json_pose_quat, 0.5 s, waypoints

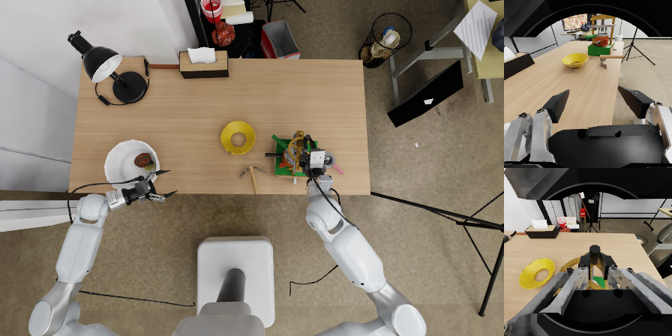R 689 -314 258, 90 4 -44, 4 -100 0, 18. L 555 211 118, 35 -86 -37, -92 -38 0, 89. Camera 474 -110 1127, 13 0 -99, -2 -100 0
{"right": {"position": [0.689, -0.314, 0.258], "rotation": [0.013, -0.848, -0.016, -0.530], "gripper": 0.018}, "left": {"position": [0.555, 0.211, 0.118], "rotation": [0.314, 0.688, -0.460, 0.466], "gripper": 0.089}}

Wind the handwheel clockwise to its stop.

{"right": {"position": [0.651, -0.338, 0.258], "rotation": [0.013, -0.849, -0.017, -0.528], "gripper": 0.000}, "left": {"gripper": 0.091}}
